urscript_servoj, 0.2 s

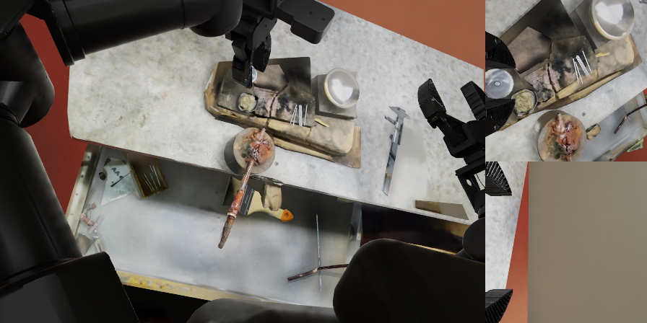R joints 3 -17 -32 -146 -22 68 29, 482 -329 236, 93 26 -27, 26 -96 -2, 105. L joints -69 32 -70 -94 6 30 -81, 446 9 97, -21 -42 -88, -89 45 0, 39. Camera 112 236 722, 23 -34 -91, 13 -92 37
servoj([0.0530, -0.2959, -0.5664, -2.5439, -0.3862, 1.1864, 0.5073]) # right
rq_move(0) # right
servoj([-1.1990, 0.5563, -1.2190, -1.6446, 0.1074, 0.5266, -1.4217]) # left
rq_move(161) # left

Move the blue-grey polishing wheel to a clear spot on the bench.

servoj([-1.1797, 0.6701, -1.1965, -1.6249, 0.1235, 0.4006, -1.4479]) # left
rq_move(191) # left
